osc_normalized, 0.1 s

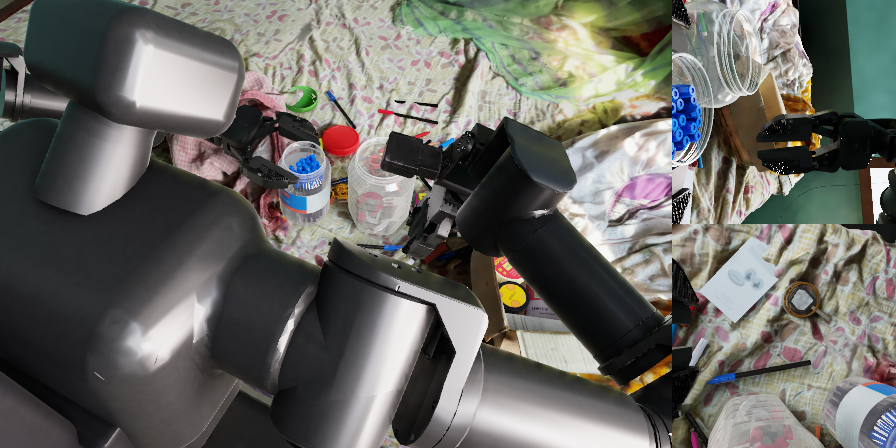R 356 -171 153, 1 35 -93, 97 24 10, 17. L 409 46 171, 3 -99 -15, -100 -2 -9, 73. Camera -140 -285 860, 53 27 -80, 45 -89 0

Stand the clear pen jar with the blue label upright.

[0.000, 0.000, 0.000, 0.000, 0.000, 0.000, 0.59, 0.021, 0.016, -0.015, -0.050, 0.062, 0.078, 0.23]
